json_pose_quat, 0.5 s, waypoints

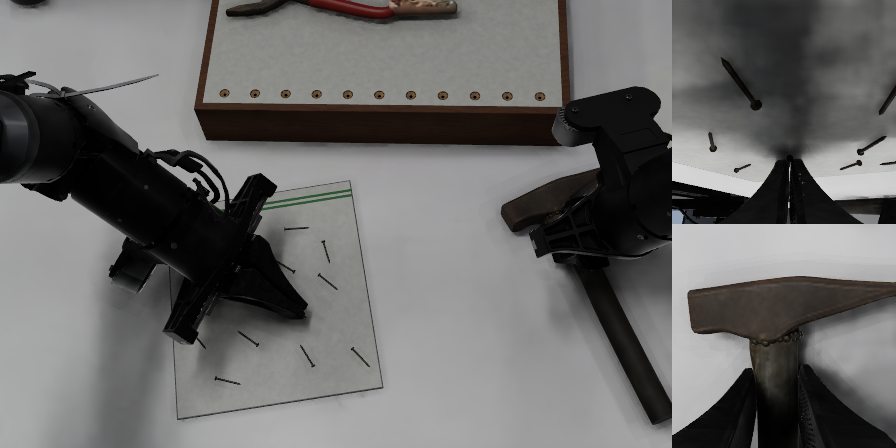R 335 -110 16, 17 35 -92, 38 -89 -26, 21. L 270 122 20, -25 -66 -70, 94 -35 -1, 0. Camera 3 3 707, 44 11 -89, 7 -99 -9
{"right": {"position": [0.335, -0.110, 0.016], "rotation": [0.158, -0.964, -0.179, -0.117], "gripper": 0.021}, "left": {"position": [0.270, 0.122, 0.020], "rotation": [0.216, 0.756, 0.529, -0.320], "gripper": 0.000}}

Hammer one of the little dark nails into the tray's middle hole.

{"right": {"position": [0.333, -0.111, 0.014], "rotation": [0.158, -0.964, -0.183, -0.109], "gripper": 0.000}, "left": {"position": [0.268, 0.121, 0.032], "rotation": [0.219, 0.757, 0.524, -0.322]}}
